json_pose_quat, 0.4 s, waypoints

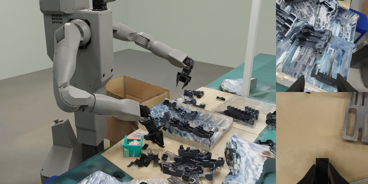R 558 -220 31, 54 0 -84, -13 -99 -9, 16. L 537 310 203, -14 -81 -56, -96 -4 29, 41. Camera 957 -1721 909, -32 88 -34, 94 34 0
{"right": {"position": [0.558, -0.220, 0.031], "rotation": [0.023, -0.957, 0.077, -0.280], "gripper": 0.016}, "left": {"position": [0.537, 0.310, 0.203], "rotation": [0.404, 0.682, -0.563, 0.233], "gripper": 0.041}}

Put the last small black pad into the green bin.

{"right": {"position": [0.565, -0.223, 0.052], "rotation": [0.022, -0.954, 0.078, -0.287], "gripper": 0.010}, "left": {"rotation": [0.404, 0.682, -0.564, 0.232], "gripper": 0.042}}
